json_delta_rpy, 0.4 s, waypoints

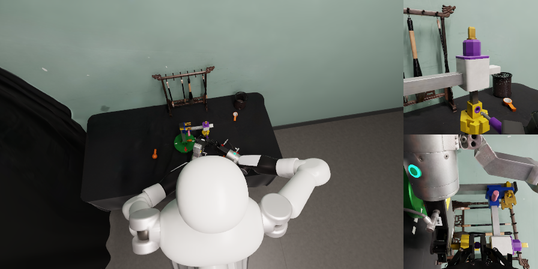R 451 -41 147, 64 77 2, 1 -4 100, 9. L 518 -32 90, 91 -42 -5, -42 -91 -3, 15. Camera -40 21 1267, 43 -2 -90, -10 -99 -2

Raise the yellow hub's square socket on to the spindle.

{"right": {"position": {"x": 0.1, "y": 0.0, "z": 0.0}, "rotation": {"roll": 0.0, "pitch": 0.0, "yaw": 0.1}, "grip": 0.00}, "left": {"position": {"x": -0.7, "y": 0.2, "z": 4.4}, "rotation": {"roll": 0.0, "pitch": -0.1, "yaw": 0.0}, "grip": 0.00}}
